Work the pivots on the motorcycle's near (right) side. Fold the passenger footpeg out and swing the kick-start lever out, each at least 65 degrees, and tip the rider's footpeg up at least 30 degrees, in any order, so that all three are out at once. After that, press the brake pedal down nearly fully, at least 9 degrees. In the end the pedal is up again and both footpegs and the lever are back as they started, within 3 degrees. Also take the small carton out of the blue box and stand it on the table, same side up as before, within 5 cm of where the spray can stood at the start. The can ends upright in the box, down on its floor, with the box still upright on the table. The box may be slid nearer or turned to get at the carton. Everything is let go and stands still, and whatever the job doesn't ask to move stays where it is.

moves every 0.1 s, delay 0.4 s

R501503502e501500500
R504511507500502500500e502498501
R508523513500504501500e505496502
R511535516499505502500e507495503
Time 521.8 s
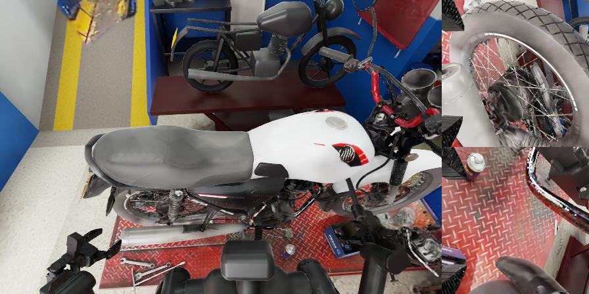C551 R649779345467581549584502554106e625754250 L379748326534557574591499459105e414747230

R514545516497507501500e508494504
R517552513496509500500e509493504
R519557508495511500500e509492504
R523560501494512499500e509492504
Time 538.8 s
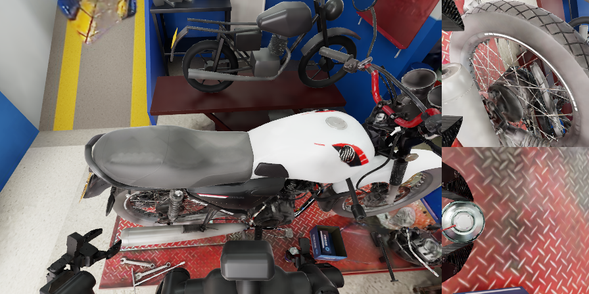C551 R602840331498587550600500504056e611749226 L379748326534557574591499459105e414747230

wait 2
R500491500
R501481500
R506470502
R511466503
R519456504
R525447505
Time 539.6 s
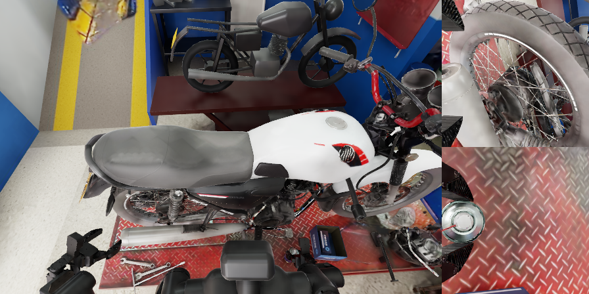C551 R602838330498587549600500504056e612749225 L379748326534557574591499459105e414747230

R530448508
R531452509
R535463515e521493512
R539472520502502499490e528489516
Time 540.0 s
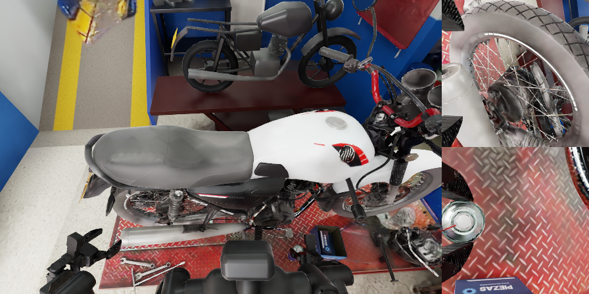C551 R606824330497588548600501504056e613746224 L379748326534557574591499459105e414747230

R551484524501504498490
R557491528501504498490
R560493532501504499490
R561493533501504500490e534478529
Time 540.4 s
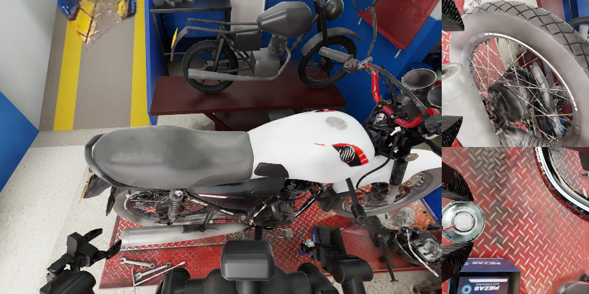C551 R617808333497587549600502504056e619745228 L379748326534557574591499459105e414747230

R562494530501503499490e531474526
R561497522
R553499514
R547499510
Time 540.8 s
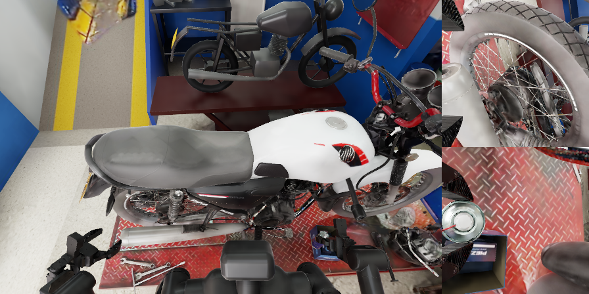C551 R639805344500587549600501499056e631740238 L379748326534557574591499459105e414747230

R534500506
R524500504
R511499502
R504499501
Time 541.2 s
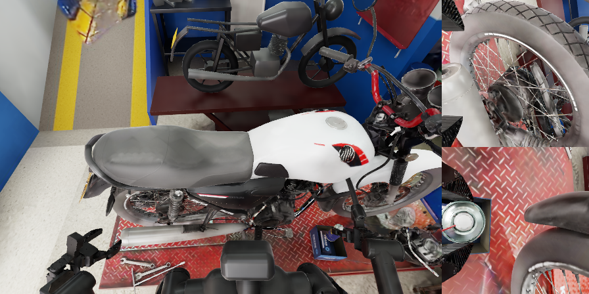C551 R662804352501587550600500498056e641731247 L379748326534557574591499459105e414747230

hold
R500498502
R499498502
R499499501
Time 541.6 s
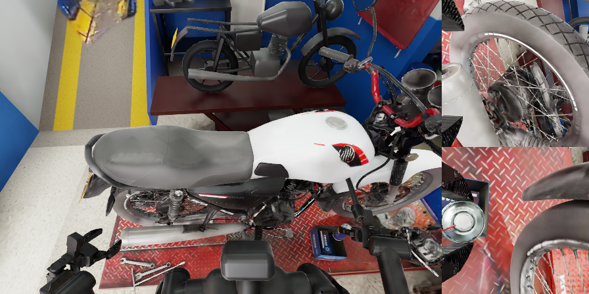C551 R670804353502587549600500497056e643728250 L379748326534557574591499459105e414747230

R500499501
hold
R500506509
R500513518
R500522517
R500528512
R500538504
R499542501
R499544499
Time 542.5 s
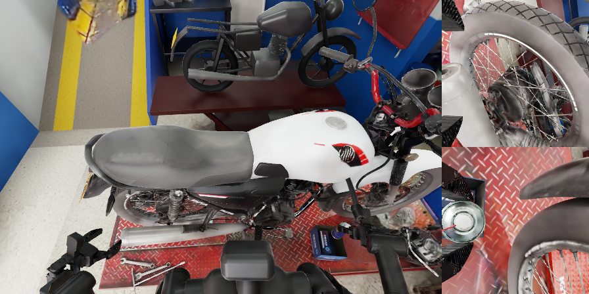C551 R670808358502587550600500497056e644729253 L379748326534557574591499459105e414747230

R499544499
R499534500
R498524500
R499516503
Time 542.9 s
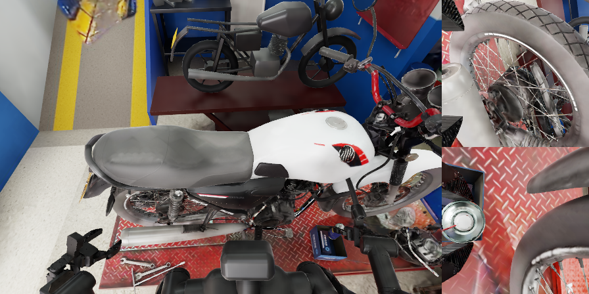C551 R671823360502587550600499497056e643733258 L379748326534557574591499459105e414747230

R499514502
R499508501
R499502501
R499499502
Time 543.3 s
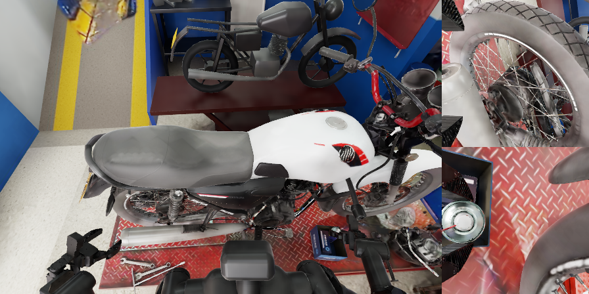C551 R671836359502587549600499497056e642737261 L379748326534557574591499459105e414747230

R500499502
R500499502
hold
hold
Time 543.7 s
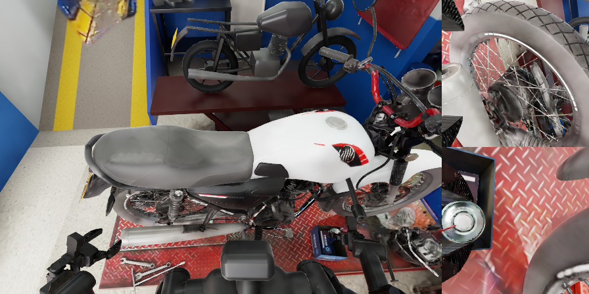C551 R671839359502587549600499497056e641739262 L379748326534557574591499459105e414747230

hold
R500500500500501501515
R500500500500501501515
R500500500500500500513
R500501499500500500506
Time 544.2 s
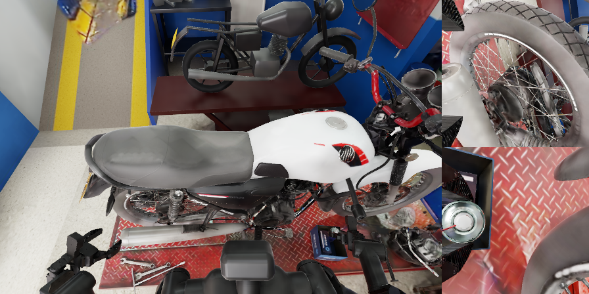C551 R671839359502587550600500497056e641739262 L379748326534557574591499459105e414747230

hold
R500501498
R500501498
R500501498
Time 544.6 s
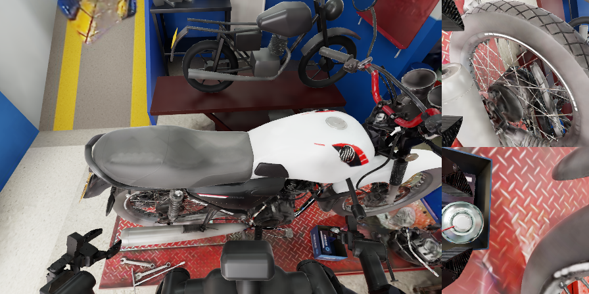C551 R670838360502587550600500497069e641739262 L379748326534557574591499459105e414747230

R500498497
R500496495
R500488491
R500480486
R498480483499501502500
R494483481498501505500
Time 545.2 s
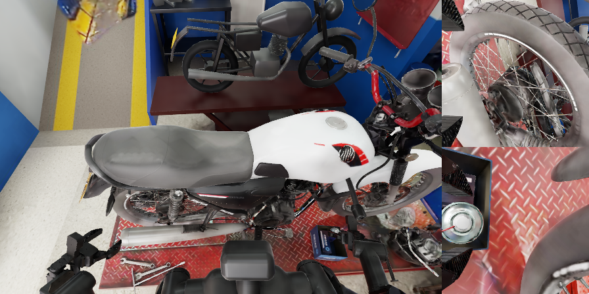C551 R670837360501586550600500497070e641739261 L379748326534557574591499459105e414747230

R483496479497501513500
R475507478496502519500
R477514478495503519500
R480515482496503517500
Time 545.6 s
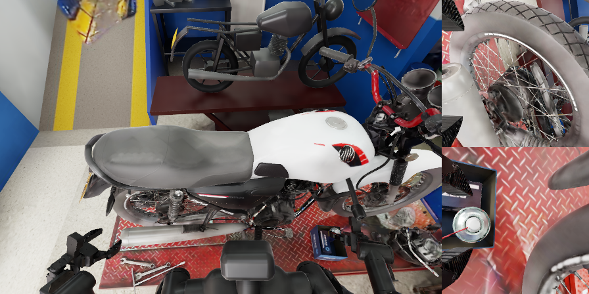C551 R669830355499587550600503496070e642735256 L379748326534557574591499459105e414747230

R488516491497502510500
R496517499498501504500
R498510502
R499504500
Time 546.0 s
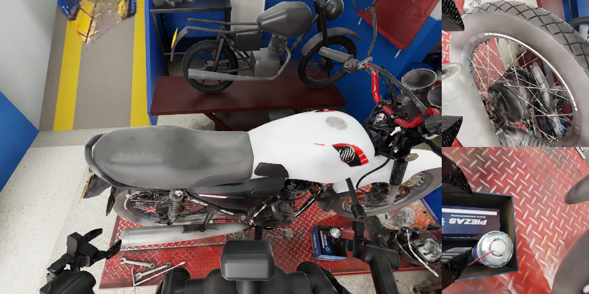C551 R659832347478586546596528493070e642735255 L379748326534557574591499459105e414747230

hold
hold
R500510500
R499520500500501500500
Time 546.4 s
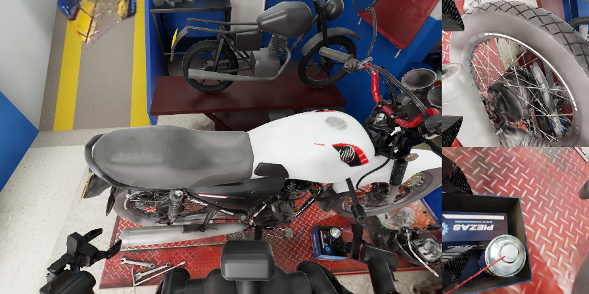C551 R657837346473585545593534491070e641737257 L379748326534557574591499459105e414747230

R497524499
R497524499
R499521500499501499500
R499520500499501498500
R500514500499500491500
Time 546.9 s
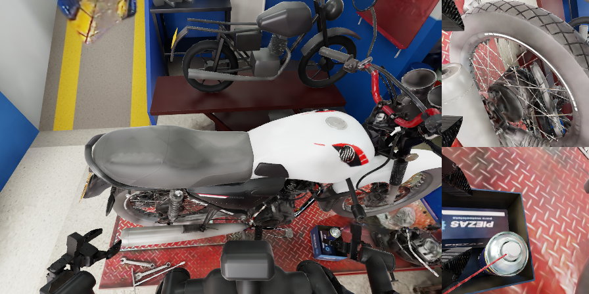C551 R657842347473585545594534491070e640739259 L379748326534557574591499459105e414747230

R502510499498500485500
R500505498499500487500
R499504496499500489500
R498503496498500494500
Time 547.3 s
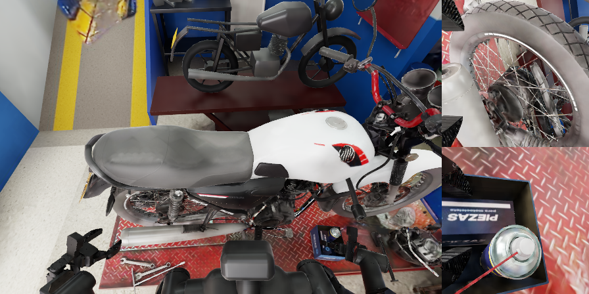C551 R657850347477586545595530490070e638743261 L379748326534557574591499459105e414747230

R497502497
R499502498
R499501498
R499501498
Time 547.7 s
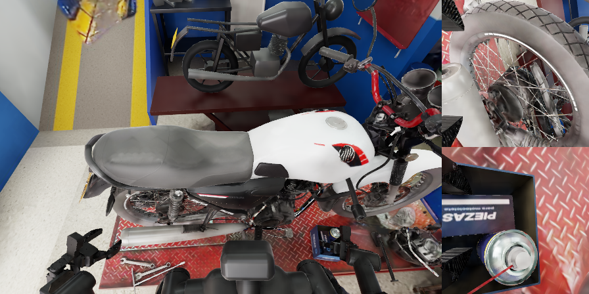C551 R658851347494590544599512489071e636744257 L379748326534557574591499459105e414747230

R499501498
R499501499
R499501499
R499501498
R499501498
R499501499
hold
R499501499
R499501498
R499501498
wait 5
R498501500500500500470
R497500500500500500470
R498500500500500500477
R499500500500500500487
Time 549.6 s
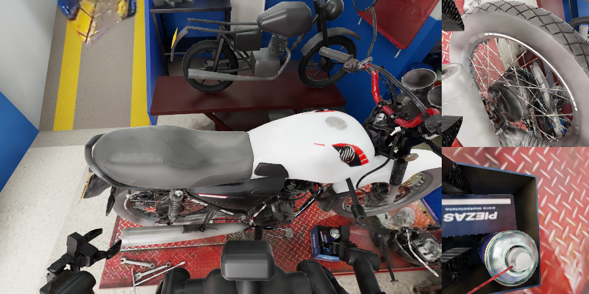C551 R658852347494590543599512489071e636744257 L379748326534557574591499459105e414747230

R499500500500500500488
R499500500500500500488
hold
hold
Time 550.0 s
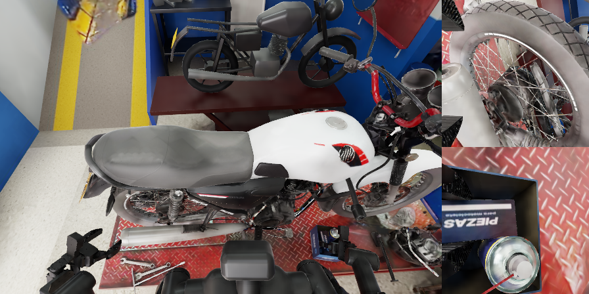C551 R656852347493590543599512489053e636744257 L379748326534557574591499459105e414747230

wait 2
R500489500
R500479500
R503469503
R505464505
R504455503
R503446501
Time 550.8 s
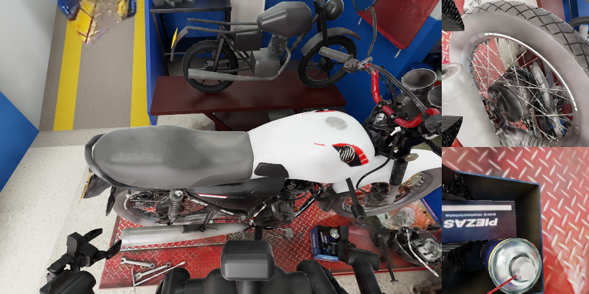C551 R655850345493591542599513489052e636743255 L379748326534557574591499459105e414747230

R502446501
R502451501502500498490
R492465498502499498490
R484475497502498498490
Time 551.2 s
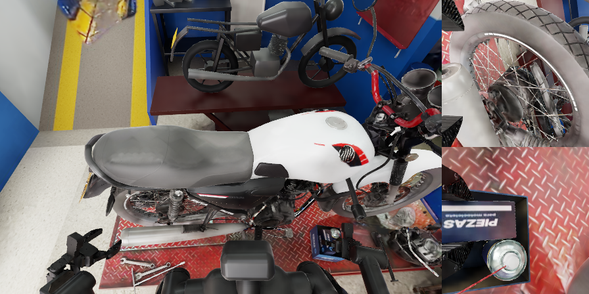C551 R654835345492591541598514489051e639738251 L379748326534557574591499459105e414747230

R465487492501497498490
R454493489501496496490
R440497486501495497490
R434498484501494497490
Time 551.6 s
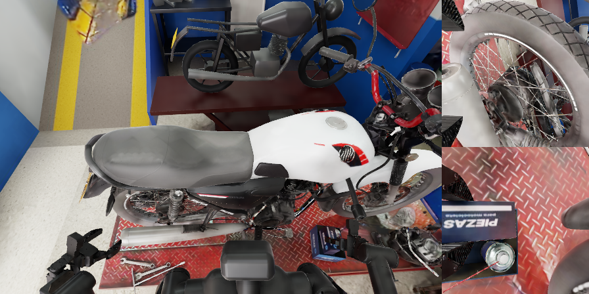C551 R651819343493590542599512490051e638734244 L379748326534557574591499459105e414747230

R438507487501495498490
R445516491501496499490
R454527495
R458533498
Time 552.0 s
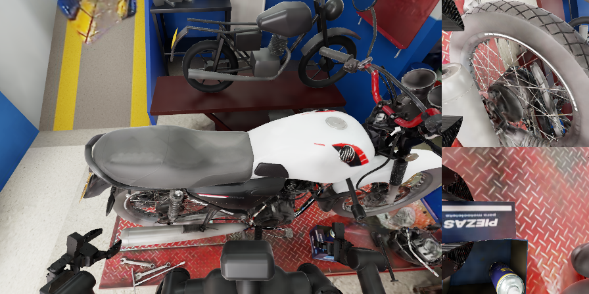C551 R632817337496591542600507495051e632738237 L379748326534557574591499459105e414747230

R464537498
R468538499
R477528500
R483519501
